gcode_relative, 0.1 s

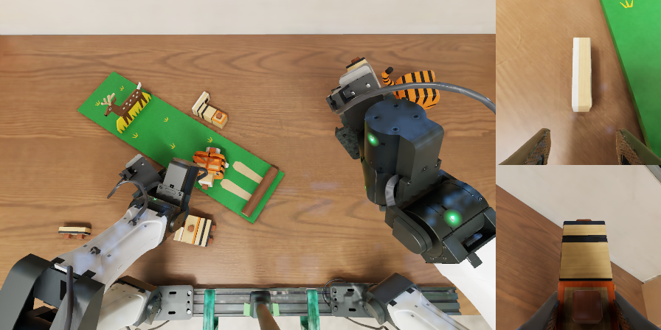R 326 -166 353, 91 -13 -39, 15 -77 62, 31. L 270 264 53, 51 49 -71, 71 -71 1, 44. Camera 65 33 784, 33 -1 -95, -1 -100 0

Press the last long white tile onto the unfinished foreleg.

T1 G91 G1 X0.0 Y0.0 Z0.0 A0.0 B0.0 C0.0 S0.0
T2 G91 G1 X0.0 Y0.0 Z0.0 A0.0 B0.0 C0.0 S43.6
